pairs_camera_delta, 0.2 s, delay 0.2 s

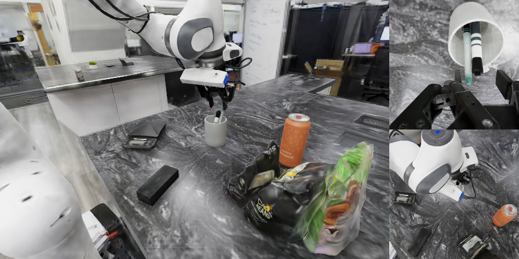R 86 -87 698, 19 71 68, -86 -22 47, 49. Camera 385, -4 -89 -45

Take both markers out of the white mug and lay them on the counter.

position x=+6 y=+14 z=+18 rotation rx=+0.8 ry=+1.3 rz=-1.0
